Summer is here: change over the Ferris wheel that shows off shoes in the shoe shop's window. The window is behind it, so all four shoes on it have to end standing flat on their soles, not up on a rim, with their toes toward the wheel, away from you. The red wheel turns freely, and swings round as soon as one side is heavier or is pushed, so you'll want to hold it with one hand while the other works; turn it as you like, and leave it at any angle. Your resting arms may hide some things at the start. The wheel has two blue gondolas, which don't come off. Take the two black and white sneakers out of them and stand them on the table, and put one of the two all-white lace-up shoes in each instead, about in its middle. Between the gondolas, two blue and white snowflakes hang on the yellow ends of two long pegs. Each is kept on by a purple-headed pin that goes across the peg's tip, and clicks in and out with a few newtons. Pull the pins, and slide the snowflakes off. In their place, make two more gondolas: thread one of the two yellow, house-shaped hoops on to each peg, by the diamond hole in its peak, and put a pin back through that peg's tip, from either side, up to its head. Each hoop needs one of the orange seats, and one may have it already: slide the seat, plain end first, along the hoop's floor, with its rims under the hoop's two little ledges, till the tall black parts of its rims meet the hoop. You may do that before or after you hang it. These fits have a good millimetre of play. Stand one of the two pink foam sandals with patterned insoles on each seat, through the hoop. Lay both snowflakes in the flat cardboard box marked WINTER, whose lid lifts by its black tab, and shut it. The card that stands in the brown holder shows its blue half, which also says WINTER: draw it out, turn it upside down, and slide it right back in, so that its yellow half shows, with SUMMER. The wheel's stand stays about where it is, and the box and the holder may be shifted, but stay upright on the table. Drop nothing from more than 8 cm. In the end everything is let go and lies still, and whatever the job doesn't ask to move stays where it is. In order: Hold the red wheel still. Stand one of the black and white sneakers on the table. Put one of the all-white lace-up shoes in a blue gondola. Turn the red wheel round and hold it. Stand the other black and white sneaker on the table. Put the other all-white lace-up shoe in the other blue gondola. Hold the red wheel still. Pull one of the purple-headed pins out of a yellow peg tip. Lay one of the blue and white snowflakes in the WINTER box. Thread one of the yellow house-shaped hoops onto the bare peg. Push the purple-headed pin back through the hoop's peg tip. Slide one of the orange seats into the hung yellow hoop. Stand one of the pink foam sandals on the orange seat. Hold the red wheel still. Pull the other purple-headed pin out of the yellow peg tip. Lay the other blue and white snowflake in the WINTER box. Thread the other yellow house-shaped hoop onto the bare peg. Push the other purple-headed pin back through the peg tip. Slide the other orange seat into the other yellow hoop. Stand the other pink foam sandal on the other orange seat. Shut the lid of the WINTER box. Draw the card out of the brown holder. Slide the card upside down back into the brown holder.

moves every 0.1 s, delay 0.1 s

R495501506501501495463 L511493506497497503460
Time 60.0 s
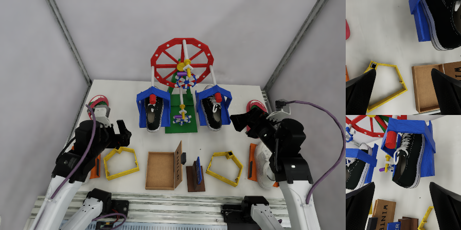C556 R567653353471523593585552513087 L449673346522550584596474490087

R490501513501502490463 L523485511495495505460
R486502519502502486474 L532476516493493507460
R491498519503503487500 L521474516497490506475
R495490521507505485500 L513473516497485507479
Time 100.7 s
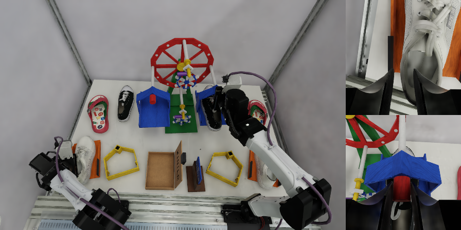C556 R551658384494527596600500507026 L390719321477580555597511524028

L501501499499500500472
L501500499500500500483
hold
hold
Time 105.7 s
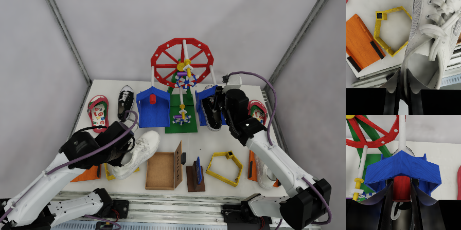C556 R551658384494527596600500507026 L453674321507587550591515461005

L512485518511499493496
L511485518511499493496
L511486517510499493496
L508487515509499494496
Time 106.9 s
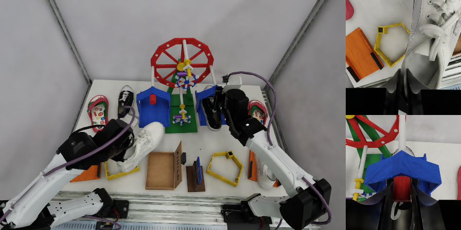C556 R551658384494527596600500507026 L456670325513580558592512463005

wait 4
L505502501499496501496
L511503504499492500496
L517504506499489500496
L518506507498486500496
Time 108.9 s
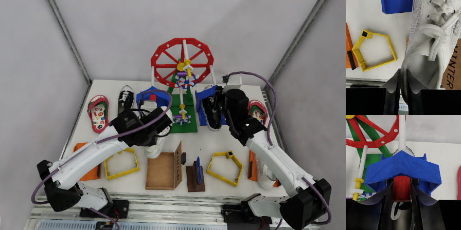C556 R551658384494527596600500507026 L477672340492581558600508503005

L492505530500489505496
L494506537501489504496
L495506538501492504496
L495505537501495504496
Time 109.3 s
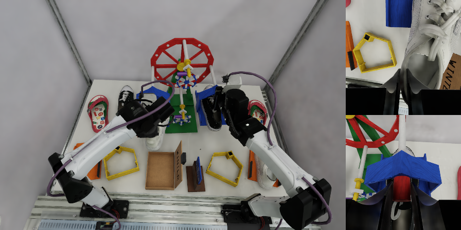C556 R551658384494527596600500507026 L476672349485581556599509513005

L496505529500498504496
L496505523500500504496
L496504518499501503496
L496504516499501503496
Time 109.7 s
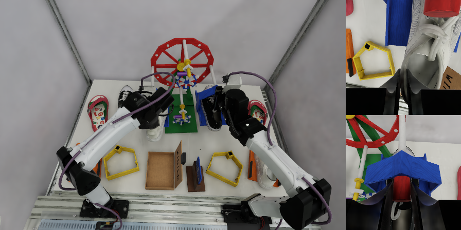C556 R551658384494527596600500507026 L475673357483581557598510515005

L497505515499501503496
L498505513
L499505509
L499507508
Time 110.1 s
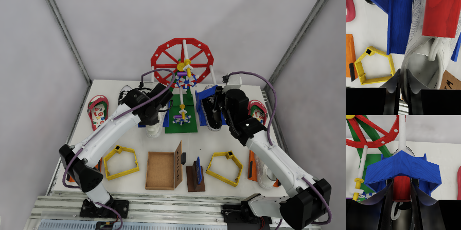C556 R551658384494527596600500507026 L475672361483580558598511515005

L498509508
L498510508
L498510507497500501496
L499510504497500501496
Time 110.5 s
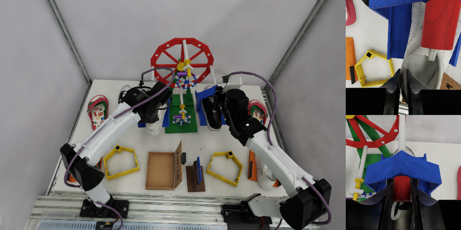C556 R551658384494527596600500507026 L474673364483579558598511515005

L500509501497500501496
L500508500497500501496
L500508499497501501496
L500508499497501501496
L500508499497500501496
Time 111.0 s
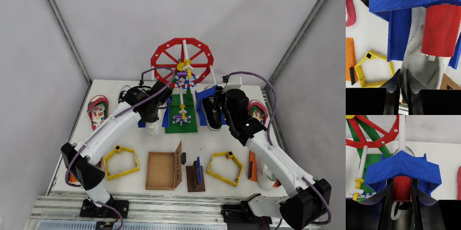C556 R551658384494527596600500507026 L474673364483580558598511515005

L500507499497500501496
L499506499
L499504499
L498502498
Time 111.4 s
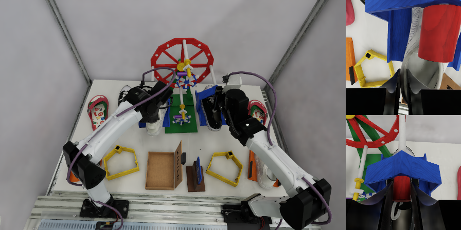C556 R551658384494527596600500507026 L475675364482581556598511515005

L498501498
L498501498
L498501498
L498501498
L498501498
L498500498
hold
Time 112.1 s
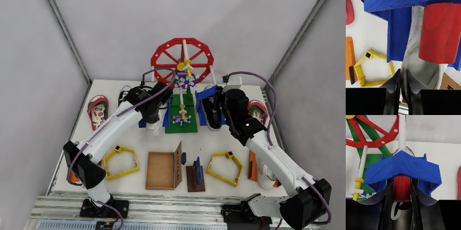C556 R551658384494527596600500507026 L475675364482581556598512514005

L499498499
L499499499
L499499499
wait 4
L499498500500500500522
L500498500501500500522
L500498500501500500519
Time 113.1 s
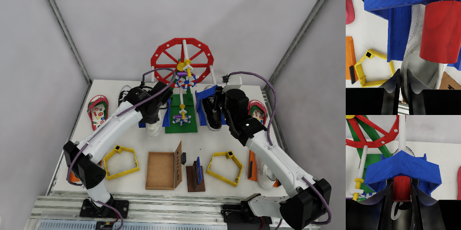C556 R551658384494527596600500507026 L474675364482581556598512514025

hold
hold
hold
hold
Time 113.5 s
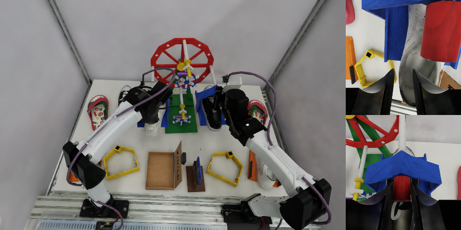C556 R551658384494527596600500507026 L474675364482581556598512515026

L500498500
L501496499
L504483495
L506470491
L508464483500501499500
L509473475497501500500
L509493462495503501500
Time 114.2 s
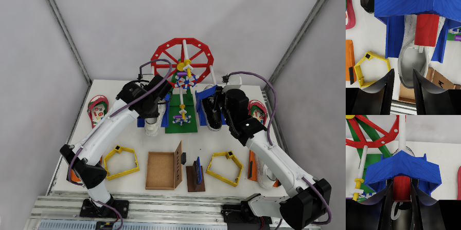C556 R551658384494527596600500507026 L477661362488577562599504514026

L510504456496504499500
L508509458497504499500
L506510458500504496500
L507510463503503493500
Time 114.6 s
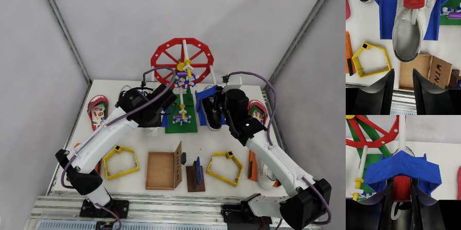C556 R551658384494527596600500507026 L480661349493579562600503508026

L507528476502501495500
L509539490501500496500
L509539503501498498500
L511542509
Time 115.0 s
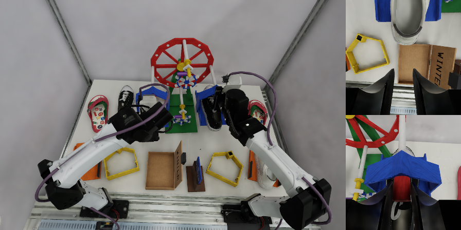C556 R551658384494527596600500507026 L479670341496578562600500505026

L512541511502499497500
L509533509502499497500
L507519514502499497500
L506508520502499497500
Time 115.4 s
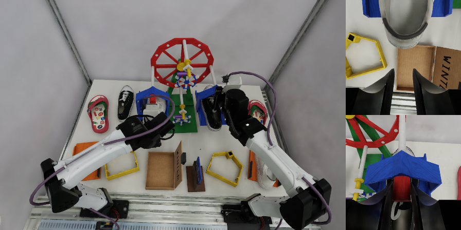C556 R551658384494527596600500507026 L481681343497578562600500506026

L503506523
L502508523
L504510515497502502500
L506512514496503502500
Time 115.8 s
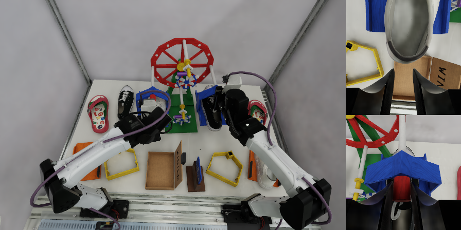C556 R551658384494527596600500507026 L479679350496575566599496510026

L508512512496504501500
L508509513496504500500
L508507510497504500500
L509507512497503500500
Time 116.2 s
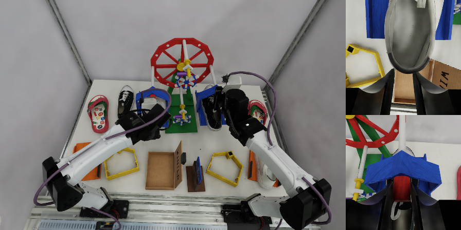C556 R551657384494527596600499507026 L479681351496577564600498508026

L509507514498502500500
L508507516
L507507517
L507506515
